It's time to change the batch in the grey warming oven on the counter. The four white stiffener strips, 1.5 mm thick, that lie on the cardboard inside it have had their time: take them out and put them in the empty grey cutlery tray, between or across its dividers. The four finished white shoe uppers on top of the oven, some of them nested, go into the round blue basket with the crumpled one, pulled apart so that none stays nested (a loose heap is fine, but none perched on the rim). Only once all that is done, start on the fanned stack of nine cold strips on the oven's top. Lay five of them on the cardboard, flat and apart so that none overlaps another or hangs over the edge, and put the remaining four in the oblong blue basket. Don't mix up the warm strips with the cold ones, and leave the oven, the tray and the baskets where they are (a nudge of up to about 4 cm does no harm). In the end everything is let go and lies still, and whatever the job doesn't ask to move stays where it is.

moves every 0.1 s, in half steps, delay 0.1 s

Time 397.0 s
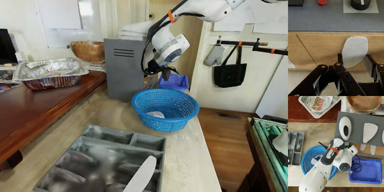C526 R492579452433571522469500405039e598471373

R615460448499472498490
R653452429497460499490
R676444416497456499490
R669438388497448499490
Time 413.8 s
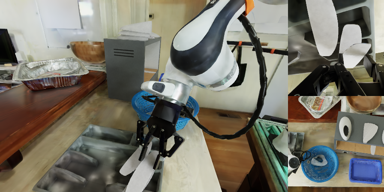C526 R504586313469581451584499446037e609457347

R504496502
R504496500
R505496497
R506498499
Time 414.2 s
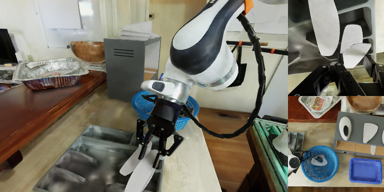C526 R504586314468581451584500446037e610457347

R506500499
R507500501
R507502501
R505500502
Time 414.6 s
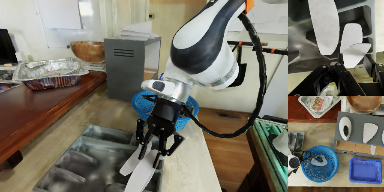C526 R504585314468581451584500446037e610457347

R504500500
hold
hold
R500500500499500498519
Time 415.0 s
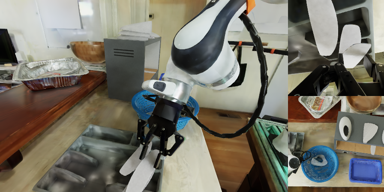C526 R505585314469581451584500446037e610457347

R500500500499500498519
R500500500499500498519
R500500500499500498510
hold
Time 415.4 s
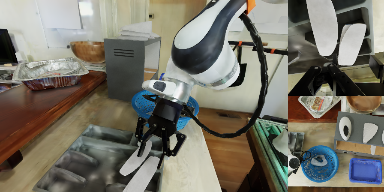C526 R505585314469581451584500446055e610457347

hold
hold
R502480503
R505460509
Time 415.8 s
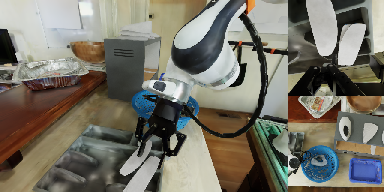C526 R505585314469581450584499446056e611456347

R515424538
R526394566500504500500
R539402613501518502500
R548422645501532502500
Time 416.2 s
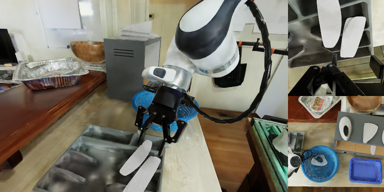C526 R505576319468581450583499445056e617453348

R557456665500538500500
R559480669500540500500
R554492667498540501500
R548496666498540501500
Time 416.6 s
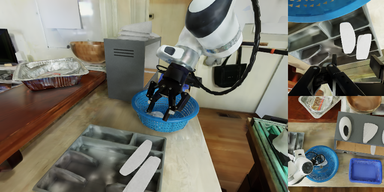C526 R511568345459581458572500430056e629448351

R542496667499538503500
R539494666500538504500
R536494668500538504500
R537494670501536506500
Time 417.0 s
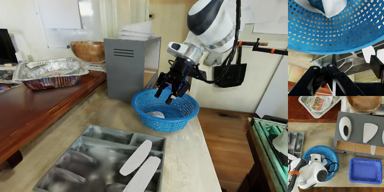C526 R518568372451581467555499416056e634447354

R535494671501536506500
R533496672501536506500
R532496673501536506500
R526496676503536505500
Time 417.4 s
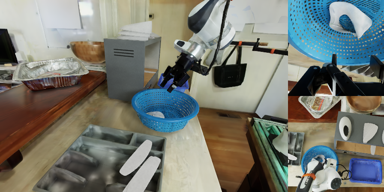C526 R525567398444580477536499407056e636447357

R519496680503536505500
R517502684503536505500
R514506687502538503500
R514512690501538502500
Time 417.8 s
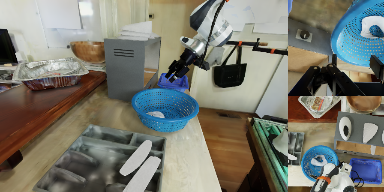C526 R533565424439578489517500401056e636448361

R513512693501538502500
R511514694498540501500
R511514694498540501500
R510514696498540501500
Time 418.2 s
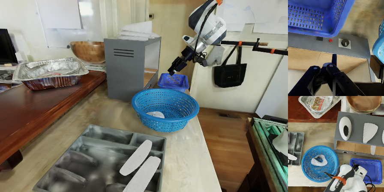C526 R539564450437578502497500400056e632450368

R498518694501542502500
R484520695501544502500
R449528678503536505500
R420536663504530507500
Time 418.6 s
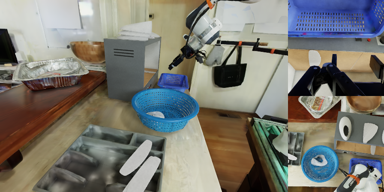C526 R542563476437576514477498403056e625455376

R391544640507524508500
R374550622507520508500
R377554600508516507500
R386554588507514505500
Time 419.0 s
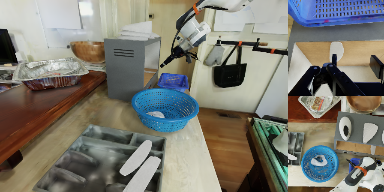C526 R530566492435573520467497406056e614465385

R402554574506512503500
R412552568505510502500
R427548558505508502500
R438548549507506501500
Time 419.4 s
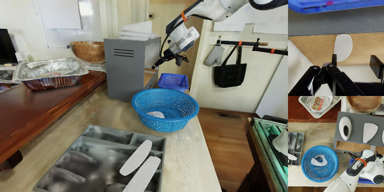C526 R518571499434572523464497407056e606475391

R454546540506506499500
R463544532506506499500
R472538527504506500500
R479532524504506500500
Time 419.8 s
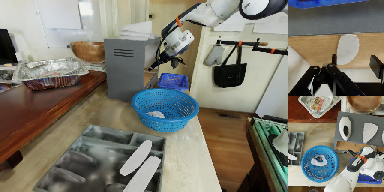C526 R513575502434572523464497407056e602481394

R481524520504504500500
R485520518504504500500
R484518516504504500500
R485518513504504500500
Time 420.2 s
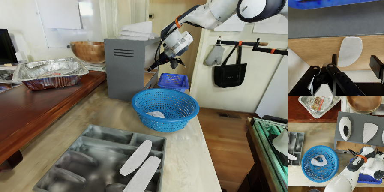C526 R512577503435572524463497407056e601483394

R485518513504504500500
R488518511504504500500
R492514509
R494506506
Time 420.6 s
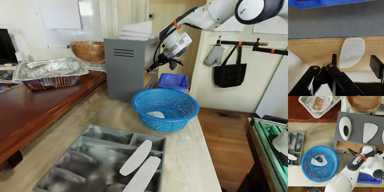C526 R511579504435572525462499407056e601484395

R498498504
hold
R503498498
R503498498
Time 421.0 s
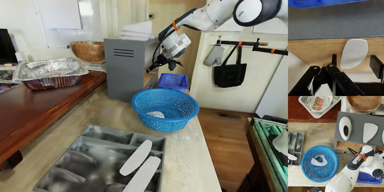C526 R510579505435571527461499408056e600486396

R502498496
R502498495
R502498495
R502498495
R502498496
R502498496
R502498496
R502498496
R502498496
R502498496
R502498496
R502498496
R502498496
R502498496500500500474
R502500496500500500474
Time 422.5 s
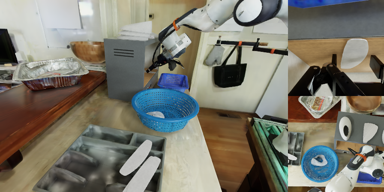C526 R510579505435571527462499408055e600485396

R501500497500500500477
R501502497500500500487
R499502498500500500491
R499502498500500500491
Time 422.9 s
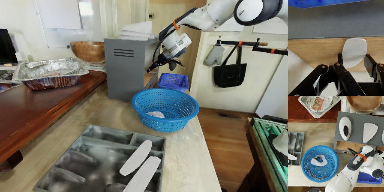C526 R511579505435571527462499408039e601484395

R500502500500500500491
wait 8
R513488495
R525474491
R571466471499490498490
R611458453499482498490
R645454436497474499490
R663450419494468501490
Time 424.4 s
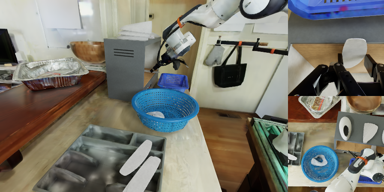C526 R520577503436572525465502406039e605478394

R652448386494462501490
R633450358494458501490
R580460328497456499490
R532468309496456498490
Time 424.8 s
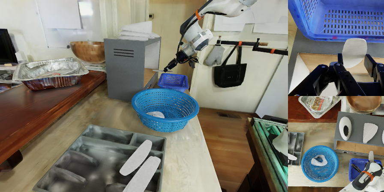C526 R540572490433573513482501402039e618464388

R491476303498456497490
R467480305500458496490
R459482310500460496490
R460484320502462495490
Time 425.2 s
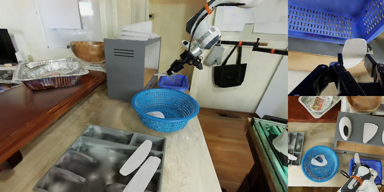C526 R539570461432574498503501400039e625455377

R461484331502464495490
R463484337503464494490
R462486340503466494490
R461486343504466495490
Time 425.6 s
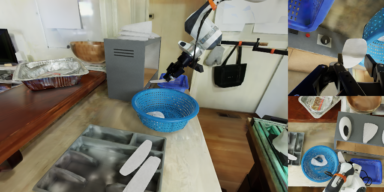C526 R531570433436575484524500403039e629451369

R458486345504466495490
R457486347506466494490
R455486348506468494490
R453486349504468495490
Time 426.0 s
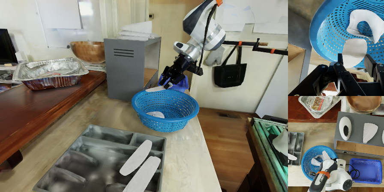C526 R523570406441576473543501410039e631449362

R451486349503470494490
R449486350503470494490
R447488351502472492490
R445488350502472492490
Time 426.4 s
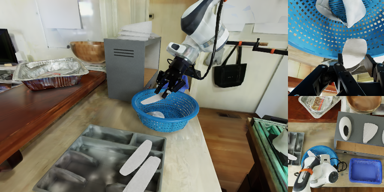C526 R517569379449578464560502420039e631448357

R440488350501472493490
R434486351501472493490
R429488359501474493490
R423496364501476493490
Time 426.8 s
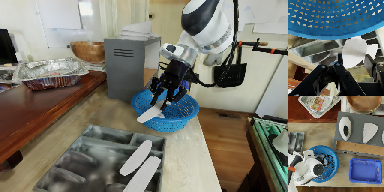C526 R512568353458580456574502433039e629449353

R426512386501478493490
R430528404501478493490
R438550436499488494490
R444564458499498494490
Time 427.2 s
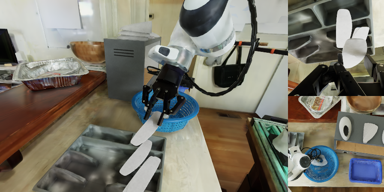C526 R507569333467581451584502446039e624450351

R451578482500504496490
R455584493
R457576501
R459568505
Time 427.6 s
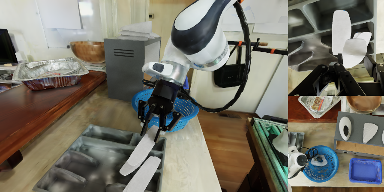C526 R505579328470582451585500447039e615454351

R458548508
R460530507
R460514507
R462504506
